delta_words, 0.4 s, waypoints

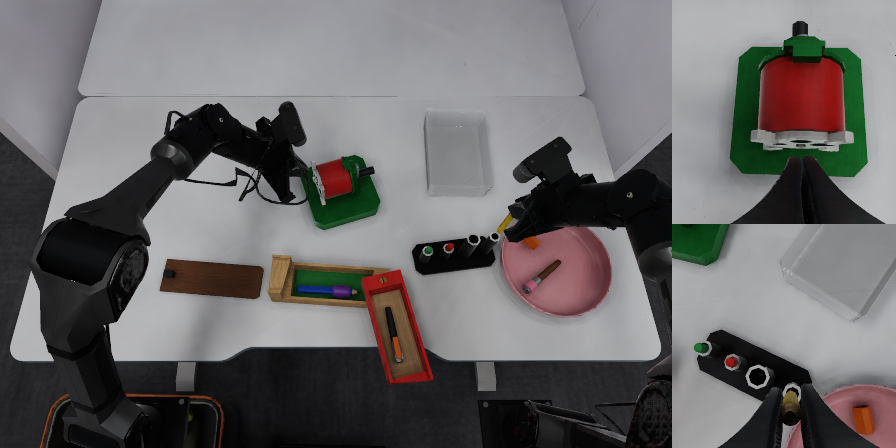R 292 672 328, -29 87 40, 82 1 57, 9. L -65 735 437, 55 82 18, 31 0 -95, 0. Camera 876, 0 91 41, 100 0 0

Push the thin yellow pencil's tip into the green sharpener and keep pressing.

R left 1 up 4 away 2 tipaway 1 close 9 L right 0 tipaway 0
